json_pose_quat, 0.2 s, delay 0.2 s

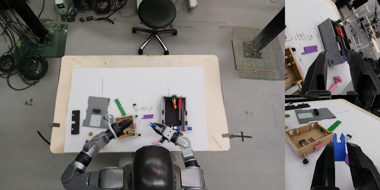R 224 -30 114, 54 81 -22, 84 -53 10, 15. L 245 94 153, 59 -76 -29, -32 -54 78, 25. Camera 65 38 1115, 31 -1 -95, -1 -100 1
{"right": {"position": [0.224, -0.030, 0.114], "rotation": [0.266, -0.669, -0.403, -0.565], "gripper": 0.015}, "left": {"position": [0.245, 0.094, 0.153], "rotation": [0.479, 0.802, 0.015, 0.357], "gripper": 0.025}}

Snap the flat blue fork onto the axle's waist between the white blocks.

{"right": {"position": [0.233, -0.005, 0.129], "rotation": [0.292, -0.619, -0.427, -0.591], "gripper": 0.000}, "left": {"position": [0.236, 0.070, 0.151], "rotation": [0.515, 0.787, -0.001, 0.339], "gripper": 0.024}}
